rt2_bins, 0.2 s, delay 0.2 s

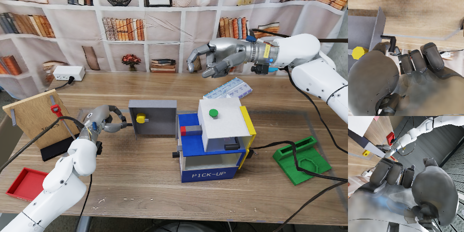R 538 5 426, -73 64 -24, -68 -70 20, 32, tips -56 -136 238, -53 -176 237, -21 -135 138, -1 -137 134, 13 -143 127. L 613 255 130, 36 -48 -80, 80 60 0, 14, tips -59 154 215, -61 178 216, -33 154 123, -15 157 118, 1 164 112. Camera 107 65 789, 63 0 -78, 0 -100 0

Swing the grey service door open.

0 128 128 128 128 128 128 164 128 128 128 128 128 128 128 128 128 128 128 128 128 128 128 133 127 128 129 129 128 255 128 128 128 128 128 128 128 128 128 128 128 128 128 128 128
